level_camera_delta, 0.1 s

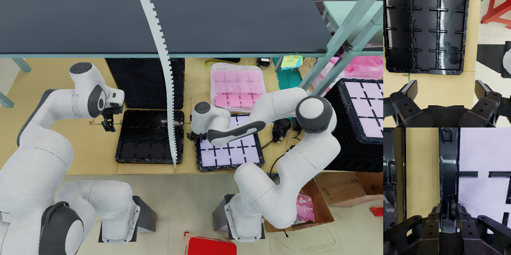R 51 1085 518, -3 100 -2, 100 3 8, 19. L -333 815 482, 2 100 -1, 3 -1 -100, 85. Camera 1135, 1 87 49, 100 -1 0

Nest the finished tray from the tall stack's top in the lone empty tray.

R498511503497498500481
